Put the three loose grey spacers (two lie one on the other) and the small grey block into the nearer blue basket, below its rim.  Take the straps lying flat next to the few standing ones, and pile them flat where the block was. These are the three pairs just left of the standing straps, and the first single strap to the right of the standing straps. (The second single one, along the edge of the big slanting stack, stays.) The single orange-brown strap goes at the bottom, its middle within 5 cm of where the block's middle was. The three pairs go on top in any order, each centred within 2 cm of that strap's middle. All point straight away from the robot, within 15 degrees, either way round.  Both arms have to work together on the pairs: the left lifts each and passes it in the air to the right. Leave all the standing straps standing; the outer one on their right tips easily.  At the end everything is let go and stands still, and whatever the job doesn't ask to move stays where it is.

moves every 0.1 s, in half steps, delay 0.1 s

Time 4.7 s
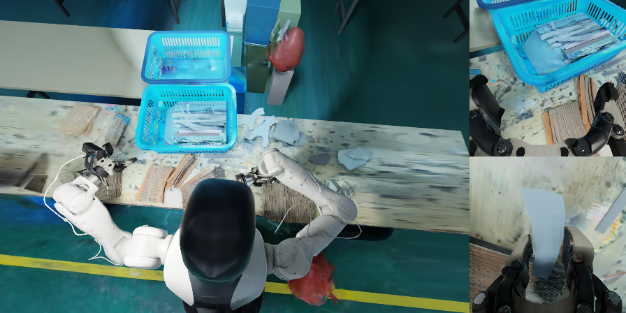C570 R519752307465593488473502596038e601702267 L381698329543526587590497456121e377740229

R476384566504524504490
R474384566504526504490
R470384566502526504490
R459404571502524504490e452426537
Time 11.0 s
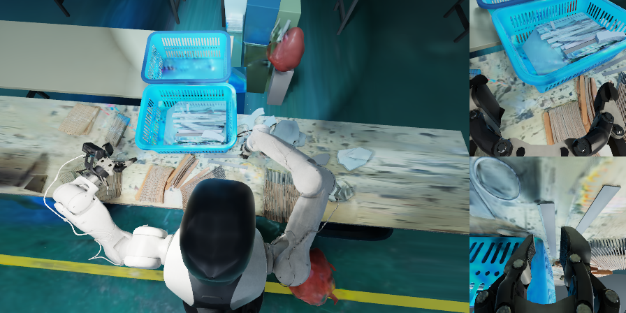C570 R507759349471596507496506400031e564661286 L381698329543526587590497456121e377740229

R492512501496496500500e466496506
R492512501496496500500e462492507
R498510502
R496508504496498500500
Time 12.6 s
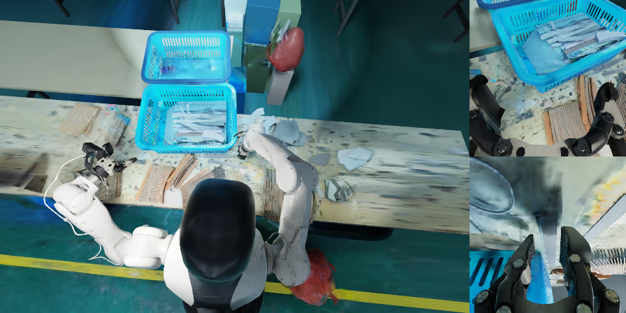C570 R504767350471596500500500400031e551662289 L381698329543526587590497456121e377740229

R500508498e476496500
R502506500
R502506500
R500506500
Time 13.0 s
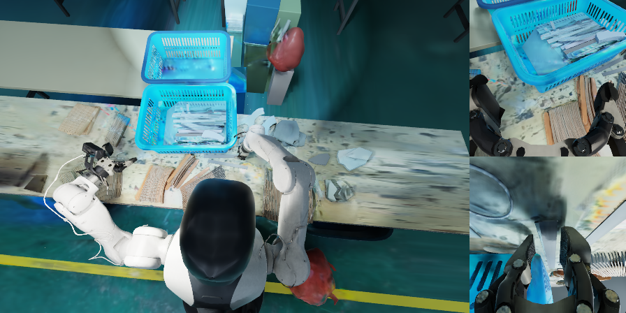C570 R504768350471596500500500400031e548662289 L381698329543526587590497456121e377740229

R500508500e480500501
R500500500
R500500500500500500500
hold
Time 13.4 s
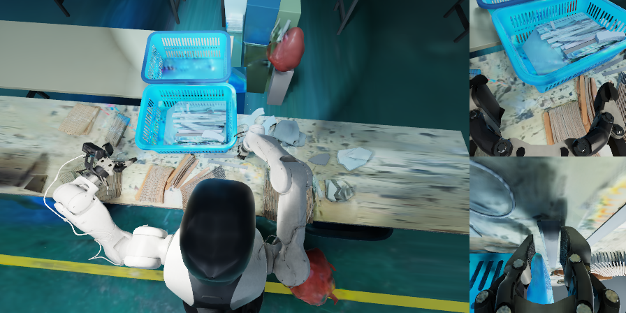C570 R503768350470596501500501400031e546662289 L381698329543526587590497456121e377740229

hold
hold
R502502496498500500475
R504502494498498498475
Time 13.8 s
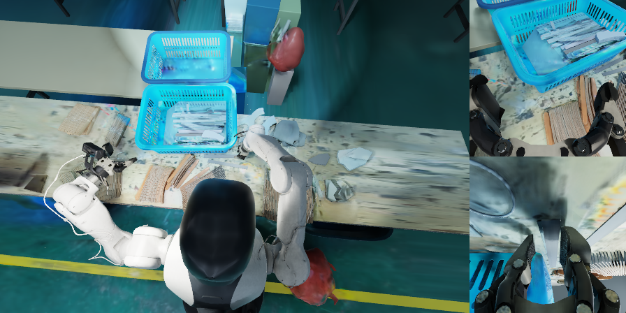C570 R503768350470595501500501400026e546662289 L381698329543526587590497456121e377740229

R504502496498498498486
R504502498498498498490
R502502498500500500490
R502502498500500500490
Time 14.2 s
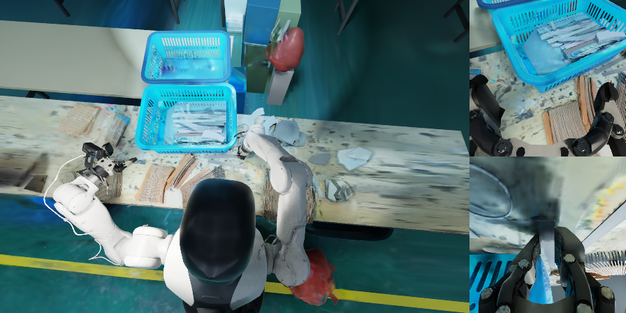C570 R503768350470595499500500400017e546662289 L381698329543526587590497456121e377740229

hold
R513480489500496498490
R523460478500494498490
R528442474502496502490
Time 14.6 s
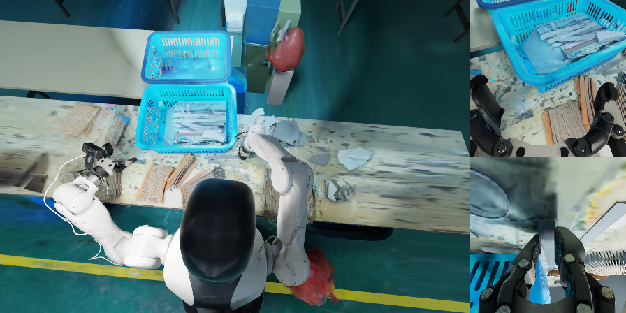C570 R505766348471596499502499400017e547659288 L381698329543526587590497456121e377740229

R530436470502496502490
R539428457506502502490
R544420447508508501490
R539406451508510501490e528412416
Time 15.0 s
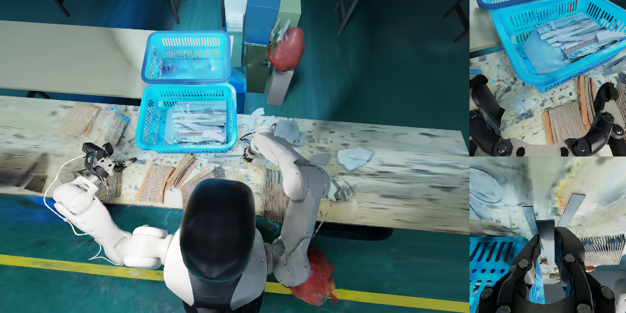C570 R513754340471596501502502400017e553647279 L381698329543526587590497456121e377740229

R525394462510510501490e522422412
R508376475512508503490
R495364484510506505490
R478380507510506503490
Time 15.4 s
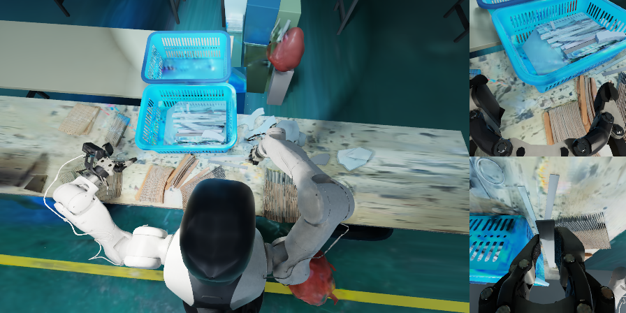C570 R517732333470595508496507400017e557632264 L381698329543526587590497456121e377740229

R468402524512508501490e491478463
R444446560510510499490e471504514
R422478590508512499490
R413504598506512496490
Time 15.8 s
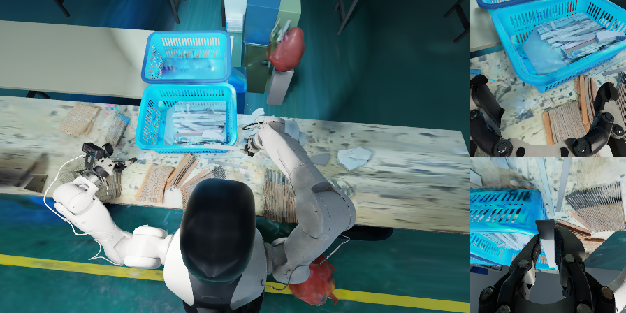C570 R509716341470594516488513402017e553629260 L381698329543526587590497456121e377740229

R413506602508512495490e439554576
R413508604508512495490e453570581
R407508601506512500490
R416524586506510500490
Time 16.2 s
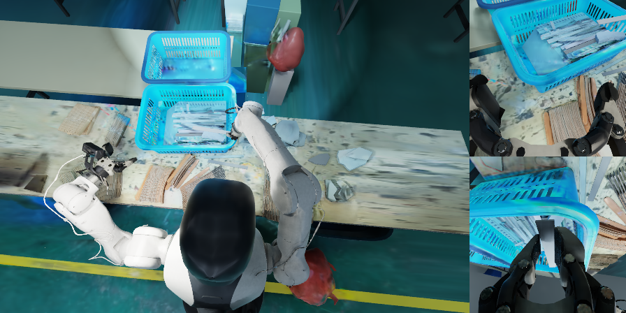C570 R492717362476594523479518404017e539641274 L381698329543526587590497456120e377740229

R433538573506510500490e458592561
R453562549506508500490e479578548
R462580531504506502490
R475568514
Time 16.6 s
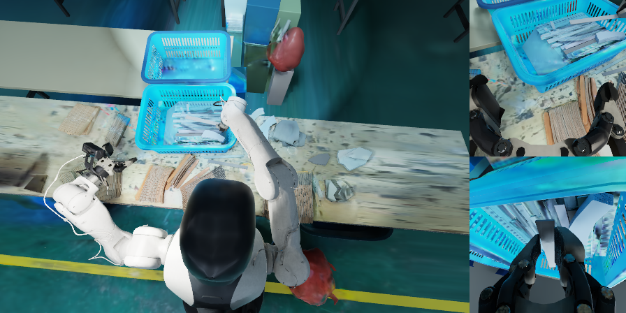C570 R481726376479593530472524407017e531656285 L381698329543526587590497456120e377740229

R484548507
R494520506502500502516
R496506500502500500516e508506503
R500500500500500500512e508502503
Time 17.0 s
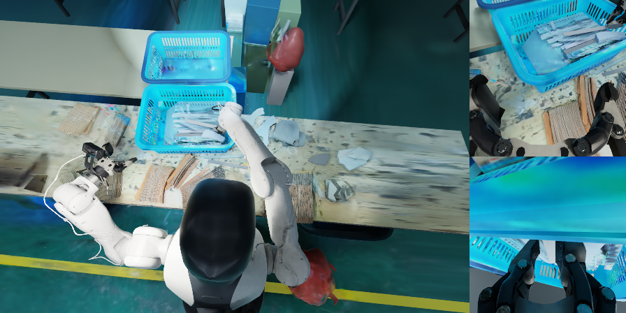C570 R479734377479593531472524407024e529662287 L381698329543526587590497456120e377740229

R496500498
hold
hold
hold
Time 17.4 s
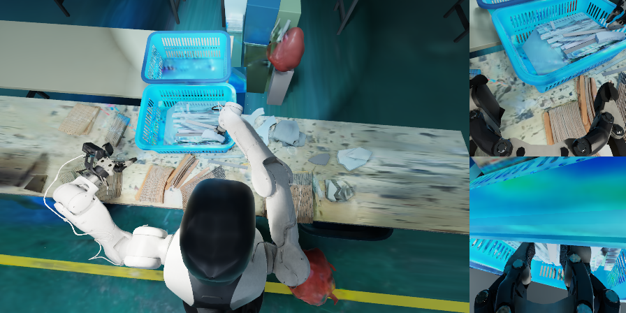C570 R479734377479593530472524407032e530662288 L381698329543526587590497456120e377740229

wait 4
R504458494
R509418489
R527414478
R540432465498496502500
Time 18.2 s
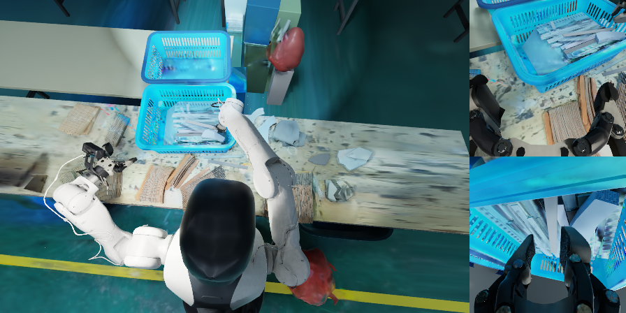C570 R480724375478593530472523407032e533657285 L381698329543526587590497456120e377740229

R568466439494492502500e588434466
R587490422494490504500e613436458
R592504407490488507500
R592502407490488505500
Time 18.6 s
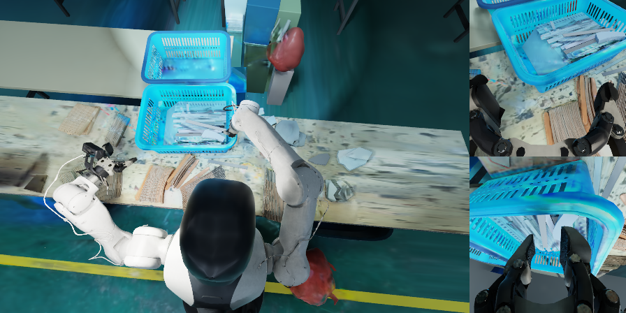C570 R494719363474593526477520405032e549644278 L381698329543526587590497456120e377740229

R586514416490488503500
R577526421492490505500
R548552437492496503500e569508477
R525568450492504501500e542516495
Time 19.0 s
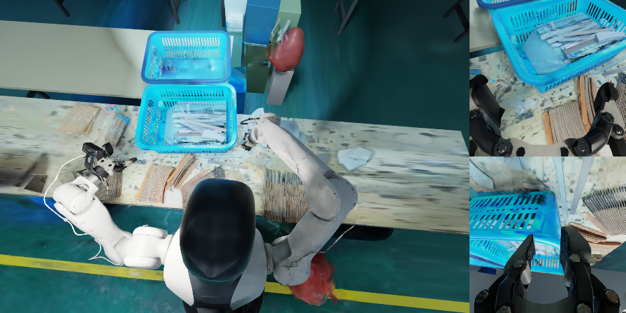C570 R510722347470594519484515402032e566639269 L381698329543526587590497456120e377740229

R503586456492504499500
R497598460492504499500
R495602460490504499500
R497604458490504499500
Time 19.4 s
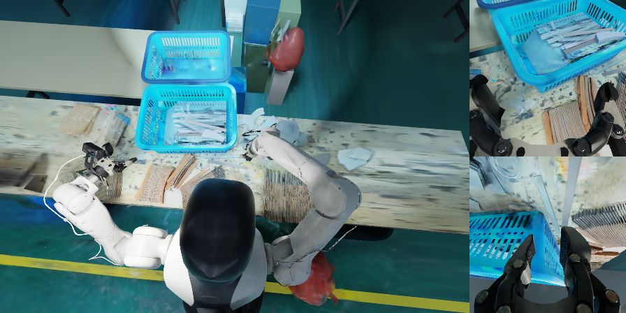C570 R511739340471594517480511403032e571643271 L381698329543526587590497456120e377740229

R495604460492504497500
R495604458492504497500e474524532
R496564470494502498500e479512519
R503524484
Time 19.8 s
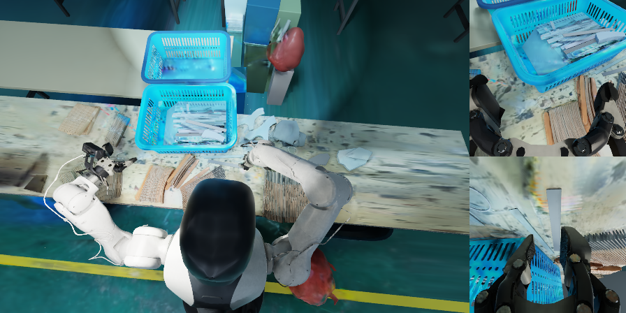C570 R510757334472595514477507403032e568648276 L381698329543526587590497456120e377740229

R502504496
R500502496
R500502496
R500504496
R502502498
R502502498
hold
R494522500494496500500
R488542503488492503500
R490542507490494503500
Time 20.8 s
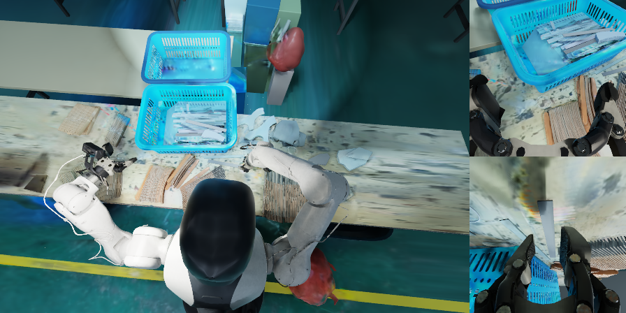C570 R510762332472596509479503402032e567650278 L381698329543526587590497456120e377740229

R492532507494496502500e467514520
R494522504e465500510
R502516504
R502508504502502498475
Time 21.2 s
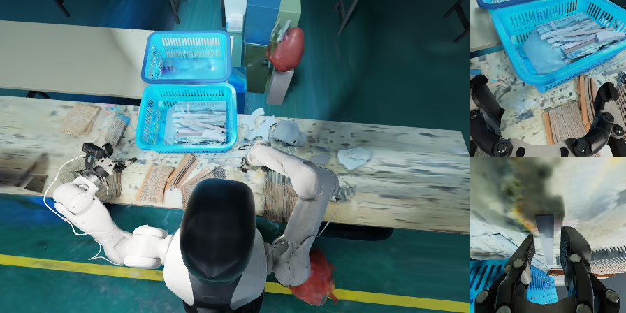C570 R508768333471595504481499402032e562653283 L381698329543526587590497456120e377740229

R500502504502502500475
R500502498500500500485
R500502498500500500491
R500502498500500500491
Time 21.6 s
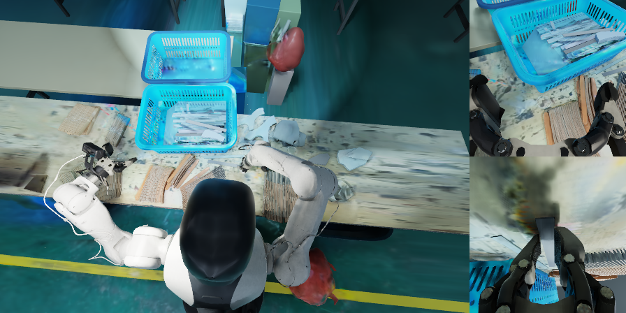C570 R508768333471596506481500402016e561653283 L381698329543526587590497456120e377740229

R500502498498500500491
hold
hold
hold
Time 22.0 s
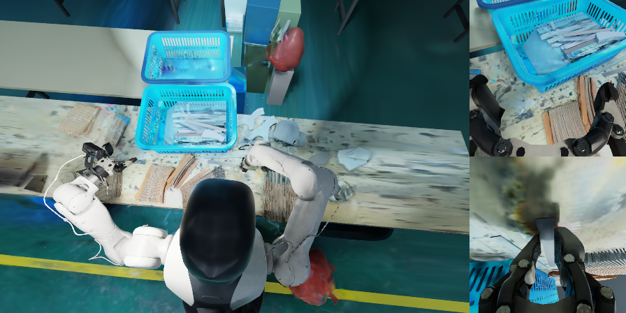C570 R508768333471596505481499402016e561653283 L381698329543526587590497456120e377740229

hold
R514480503
R524460506
R531440516504496500490
R531432512506492500490e508458465
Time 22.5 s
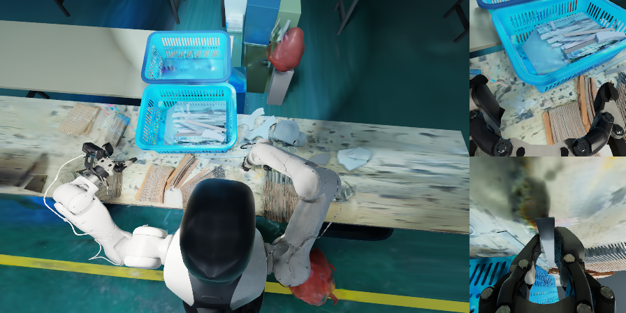C570 R511764333471596504482499402016e563651280 L381698329543526587590497456120e377740229

R533414508508482499490e511452457
R532400504512470499490
R518384505512484501490
R502372498510500505490
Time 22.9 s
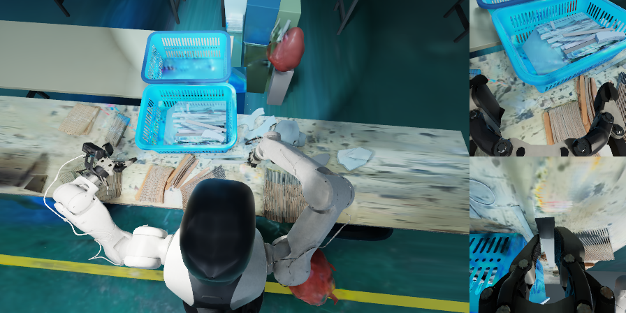C570 R517747333471596504496503400016e566642271 L381698329543526587590497456120e377740229

R492368497512504505490
R492368497512504503490
R473400520510508501490e494476466
R455432547510510499490e476494504
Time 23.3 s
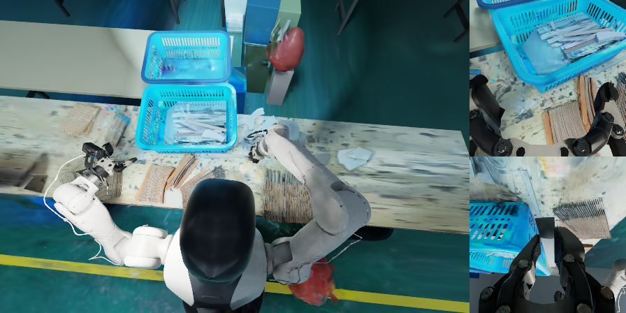C570 R515722333469594511493509401016e566633260 L381698329543526587590497456120e377740229

R431470575508512499490
R420494596508514497490
R417506600506514496490
R419506600506514496490e429556575
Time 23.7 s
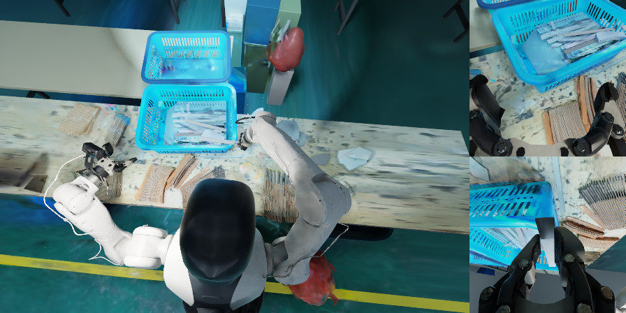C570 R502716348472594519483515403016e555635267 L381698329543526587590497456120e377740229

R417506600508514497490e433570575
R413508598506514500490
R427526581506512498490
R443542568506512500490
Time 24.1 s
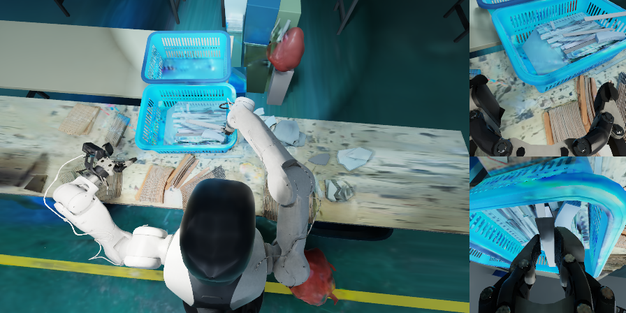C570 R487718368477594526473520406016e539648281 L381698329543526587590497456120e377740229

R465560550504510500490
R475572538506508500490
R485562521504506500490e494548522
R491544509e503536518
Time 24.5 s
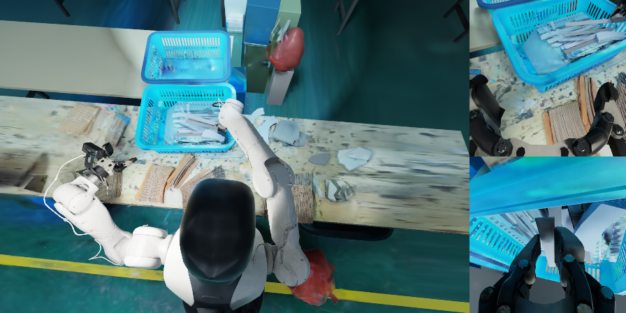C570 R480730378481593532467524409016e531661287 L381698329543526587590497456120e377740229

R492518505498500502516
R498504504500500502516
R498496502500500502512
hold
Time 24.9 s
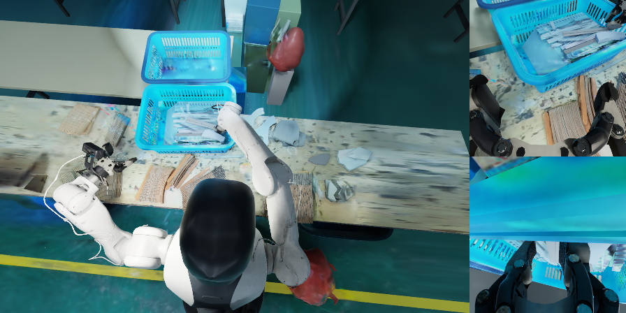C570 R479734378480593531467524409030e531665289 L381698329543526587590497456120e377740229

R500496502
R500496502
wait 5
R506460496
R509422489
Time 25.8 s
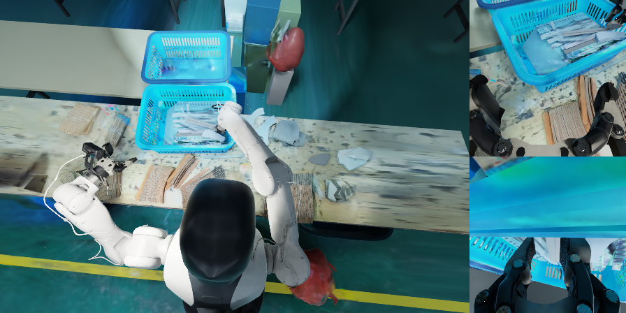C570 R479733378480593531467523409031e532663289 L381698329543526587590497456120e377740229

R523414482502498500500
R536430469500494500500
R565462447496490502500
R584486432494486504500e612436462
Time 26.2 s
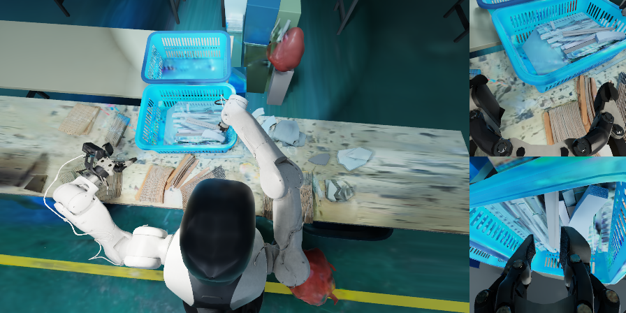C570 R485719373478593529469522407031e539654284 L381698329543526587590497456120e377740229

R599502421492484505500e621452458
R593500417492484507500
R583512426492484505500
R574524437492484505500
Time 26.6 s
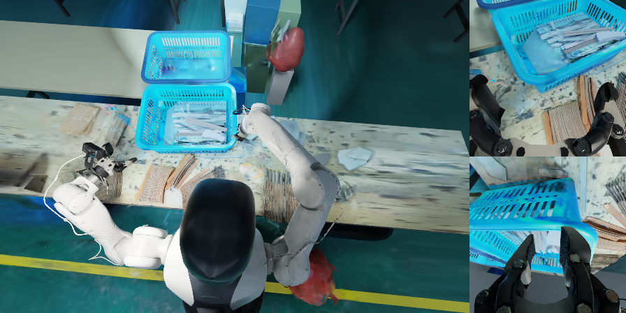C570 R503719358472594522480517404031e560645276 L381698329543526587590497456120e377740229

R545550457492486503500
R520566475494490498500
R497586484492490499500
R489596493492490499500e499548538
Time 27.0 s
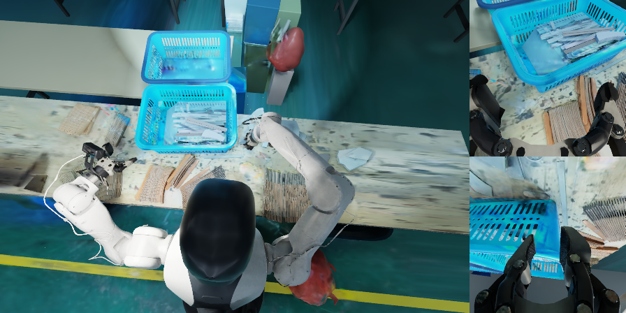C570 R511730351470594515489512401031e569647275 L381698329543526587590497456120e377740229

R486602497494490496500
R480600497494490498500
R480600495494490498500
R484600497494490498500
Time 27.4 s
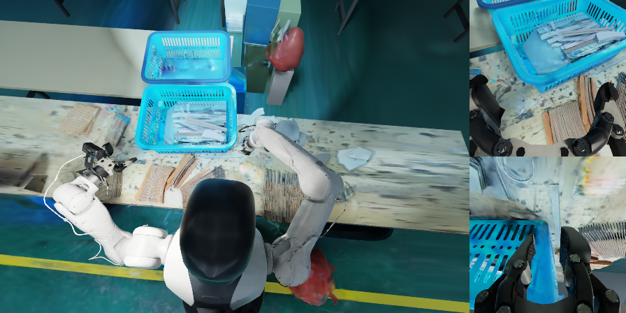C570 R509749350470595509496508400031e567656282 L381698329543526587590497456120e377740229

R490560497496492498500e435500518
R508522499500496494500e468494504
R506500506
hold
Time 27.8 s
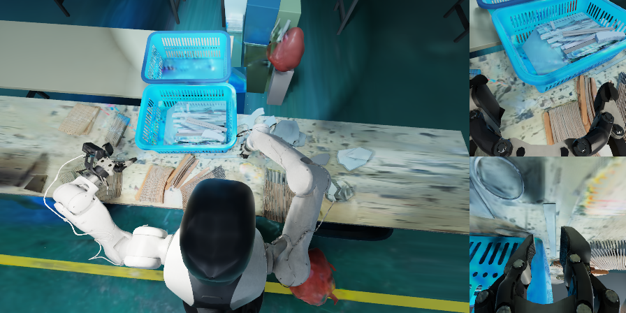C570 R507759350470595506500506400031e559659286 L381698329543526587590497456120e377740229

hold
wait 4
R492520497494498498500
R483538493490496499500
R483544493490496501500
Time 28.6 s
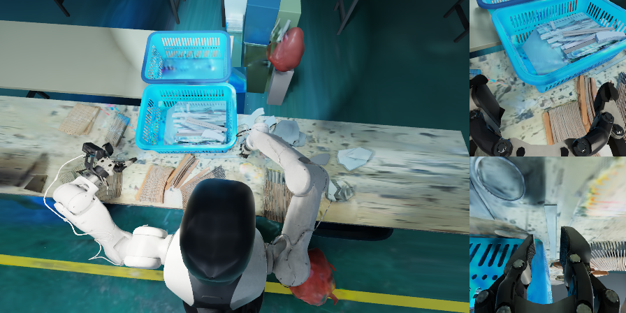C570 R506761350471596503501504400031e557660287 L381698329543526587590497456120e377740229

R488538495492498501500e465522514
R492526499e464508508
R500520498
R502510500500500500475
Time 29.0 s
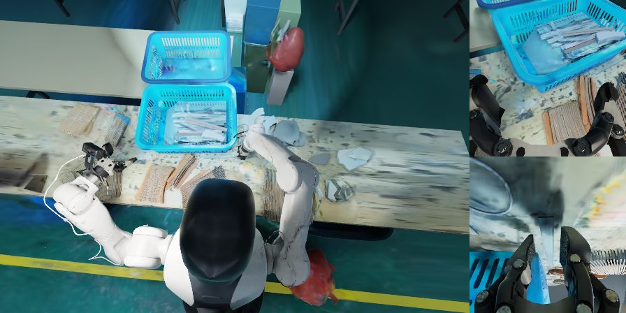C570 R504768349471596499503500400031e552664290 L381698329543526587590497456120e377740229

R500506500500500500475
R500502500500500500486
R500502500500500500493
R500502500500500500493
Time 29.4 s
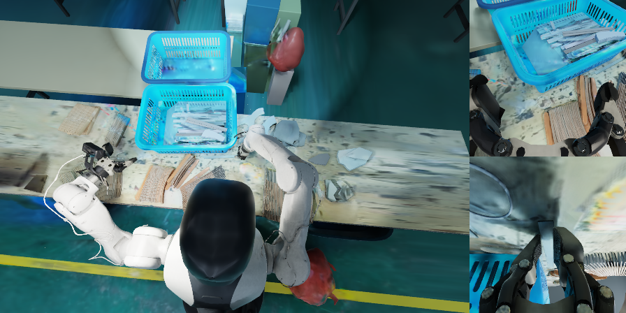C570 R504768349471596499503500400014e552663290 L381698329543526587590497456120e377740229

R500502500500500500493
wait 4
R509480489
R521460479500498500490
R532442472
R534436468
R543428457506504500490e530420444
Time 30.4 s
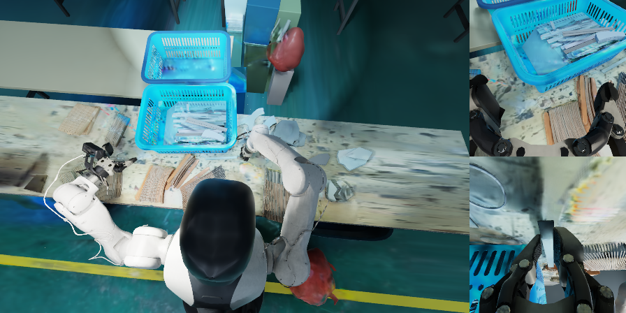C570 R508761345471596499504500400014e556656285 L381698329543526587590497456120e377740229

R551420448508510499490e537410425
R543402451508510501490
R527390462510508503490
R508374475510508503490
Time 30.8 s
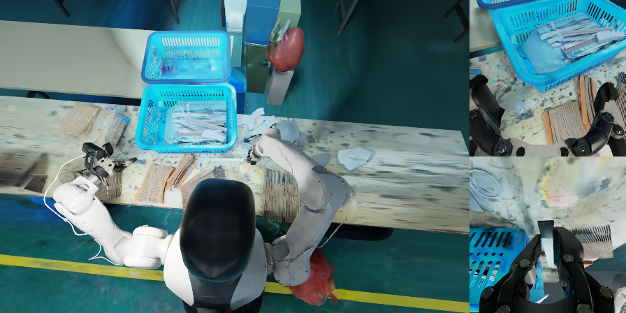C570 R516744335470595505499505400014e563641272 L381698329543526587590497456120e377740229

R497364482510508503490
R480382507510508503490e500464444
R468406526510510501490e490480473
R440448562510512499490
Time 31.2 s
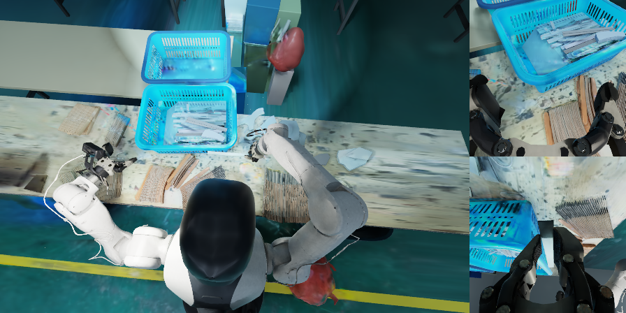C570 R515721334469594512492510401014e562631259 L381698329543526587590497456120e377740229

R422480592508516495490
R415504600506518496490
R415508602506518496490e431554577
R413508602506516496490e437570580
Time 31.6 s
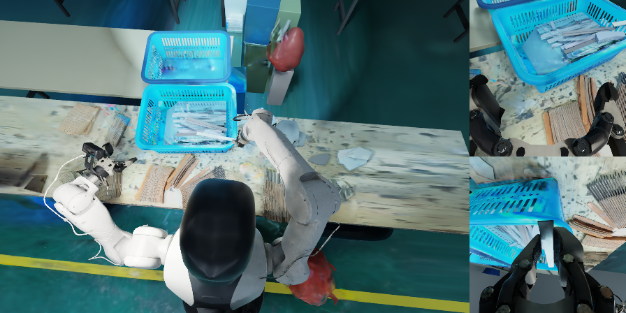C570 R500716352474594522479516404014e548635268 L381698329543526587590497456120e377740229

R407508601504516500490
R422526588506516500490
R439542574506514498490
R462562557504512498490
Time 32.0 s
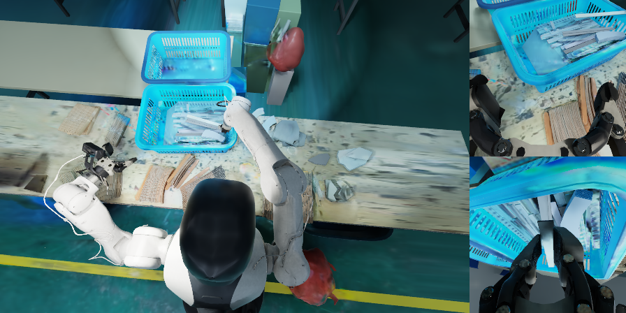C570 R484719372479593529468521408014e535650282 L381698329543526587590497456120e377740229

R471576546506512500490e476580536
R486566525502506498490e492558527
R482548505
R492522505500500502518
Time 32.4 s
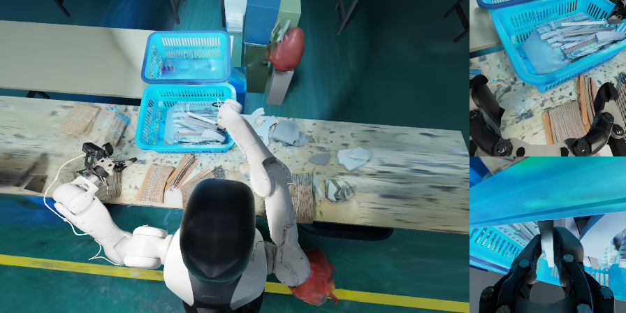C570 R480732380482593532462524411014e529664288 L381698329543526587590497456120e377740229

R496508500500500500518
R500500500500500500514
hold
hold
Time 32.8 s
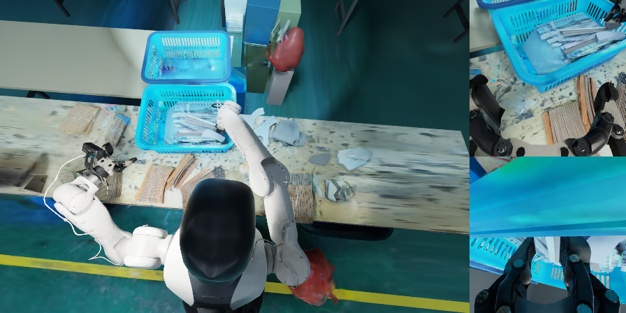C570 R479734380482593532462524411031e528665289 L381698329543526587590497456120e377740229

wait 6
R506456494
R509414487
R506406474498514506538
R499424452493526511538
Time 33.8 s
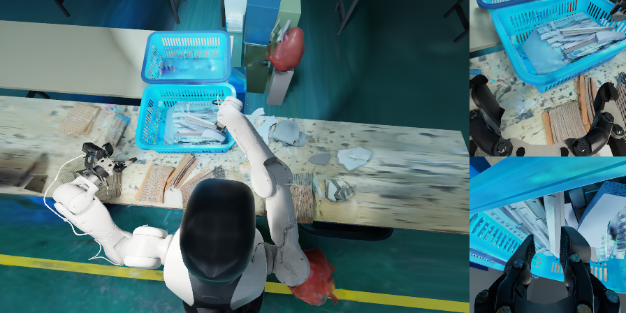C570 R480724378482593532460523411038e531660286 L381698329543526587590497456120e377740229

R486456415483546519525
R476476391478564528507e559428458
R473492376474568528500e563438460
R467490374474566530500
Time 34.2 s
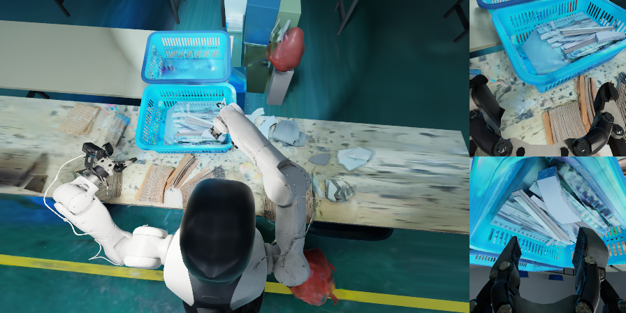C570 R478717361479594528425503434069e539646279 L381698329543526587590497456120e377740229

R460500380476566530500
R452508387478566530500
R439522394476564530500
R429530399476562530500
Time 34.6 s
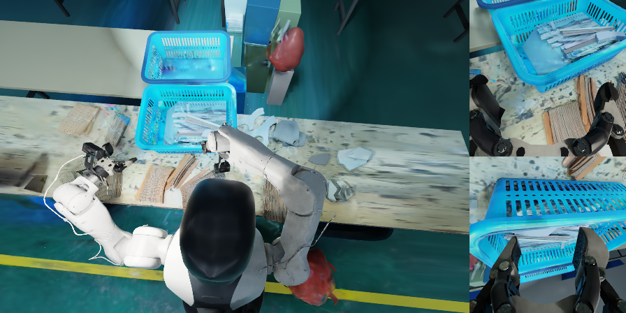C570 R469717338471592526405475483069e548639274 L381698329543526587590497456120e377740229

R424542411476562530500
R421552423476564530500
R426564451483546519500e436506506
R434574472491528509500e425516513
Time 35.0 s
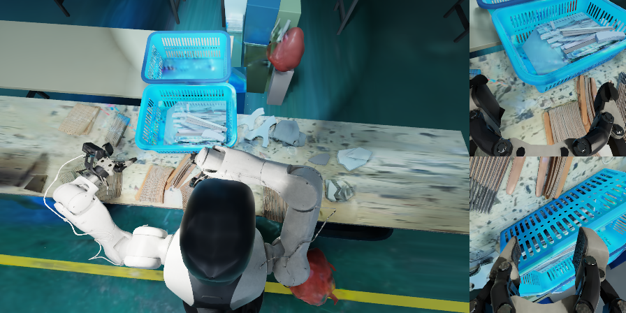C570 R454725323462588527415455527069e546643277 L381698329543526587590497456120e377740229

R444576502498514502500
R443574520498512504500
R443578522498512504500
R441578522498512504500e453584541
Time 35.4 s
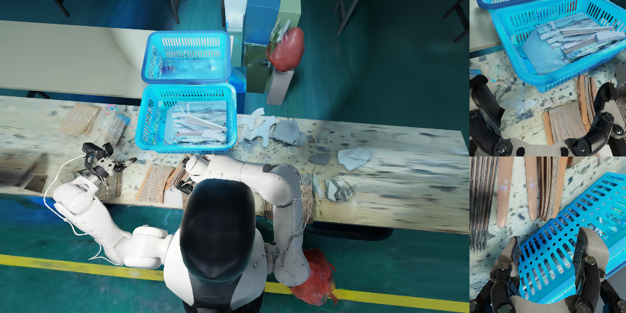C570 R442740324462587530422452539069e533650281 L381698329543526587590497456120e377740229

R441578520498512504500e457596541
R437578514495512508500
R460546505496506504500
R488518501
